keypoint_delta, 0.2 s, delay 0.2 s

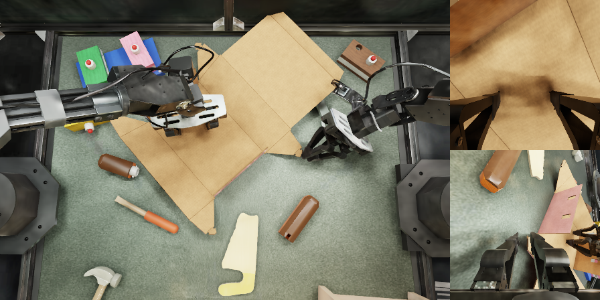R 176 657 104, -69 65 -31, -72 -67 19, 15. L -76 697 175, 1 100 0, 98 -1 19, 58. Camera 712, 0 98 18, 100 0 0

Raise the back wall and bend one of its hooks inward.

R491506504494497504501503502 L495507504490502500499498500
